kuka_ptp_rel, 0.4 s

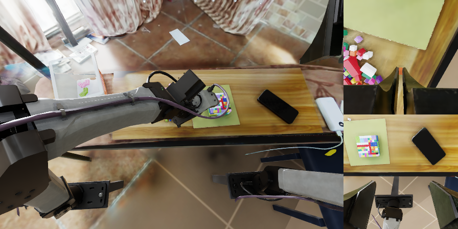R joints -12 85 111 -88 -5 -10, 273 -359 317, 49 -1 -87, -2 -100 0, 87. L joints -55 114 77 -23 9 15, 245 -71 37, 16 -49 -86, -95 -30 -1, 6. Camera 55 2 557, 37 -4 -93, -6 -100 3

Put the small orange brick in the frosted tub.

L: PTP_REL {A1 2.84, A2 -9.20, A3 0.52, A4 -13.37, A5 -3.48, A6 -6.34}
L: GRIP(0.0)
